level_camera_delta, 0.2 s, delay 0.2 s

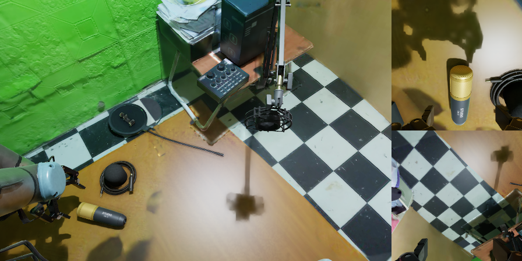R 421 279 180, 7 89 46, -99 0 16, 88. L -381 731 167, 38 91 -17, 22 9 97, 86. Camera 842, -2 87 49, 100 3 0

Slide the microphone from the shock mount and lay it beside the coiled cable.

R500500500500500500501 L493446510500500500501
